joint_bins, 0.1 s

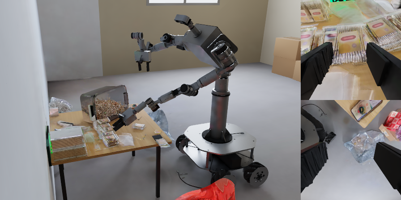R joints 157 -19 -67 -114 90 139 9, 247 -479 331, -8 1 -100, 64 -77 -6, 72. L joints -9 103 -45 -5 43 34 -95, 636 50 76, 80 -9 -59, -13 -99 -3, 51. Camera 988 1742 901, -32 -88 -34, -94 34 0

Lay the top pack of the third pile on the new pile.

128 128 128 128 128 128 128 252 134 122 124 105 120 138 145 161
